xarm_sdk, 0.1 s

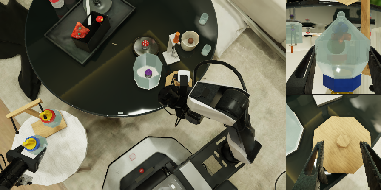R 340 -333 79, 60 -51 -62, -64 -77 1, 45. L 448 255 139, 45 -68 -58, 84 55 1, 66. Camera 167 -18 992, 23 -17 -96, -59 -81 0
right.set_servo_cartesian([339.6, -333.0, 79.1, 179.4, -51.9, -39.5])
right.set_gripper_position(377)
left.set_servo_cartesian([447.9, 254.7, 138.7, 178.8, 54.6, 122.2])
left.set_gripper_position(555)

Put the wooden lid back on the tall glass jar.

right.set_servo_cartesian([339.7, -337.9, 75.7, 179.8, -52.2, -41.9])
right.set_gripper_position(381)
left.set_servo_cartesian([453.0, 257.6, 138.8, 179.9, 54.8, 123.4])
left.set_gripper_position(434)
